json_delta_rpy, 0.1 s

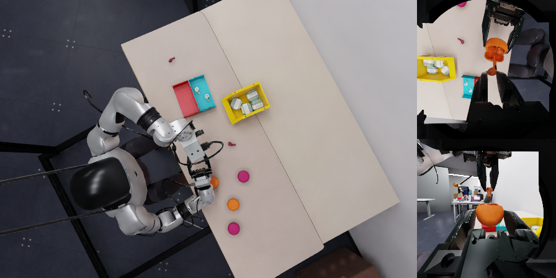R 257 -25 153, 16 95 25, 99 -17 2, 49. L 264 26 206, 8 -17 -98, -99 -8 -7, 16. Camera 290 -60 1077, 3 8 -100, 92 -40 0

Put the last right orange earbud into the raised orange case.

{"right": {"grip": 0.07}, "left": {"position": {"x": 0.1, "y": -1.4, "z": -0.7}, "rotation": {"roll": 0.8, "pitch": 0.4, "yaw": -0.9}, "grip": 0.11}}
